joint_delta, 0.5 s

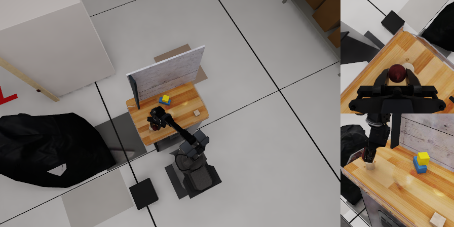R joints 14 3 31 14 64 56, 234 96 71, -19 24 -95, 75 66 1, 31. Camera -10 154 1151, 24 -14 -96, -44 -90 2

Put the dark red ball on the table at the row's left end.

R586547521540410614469
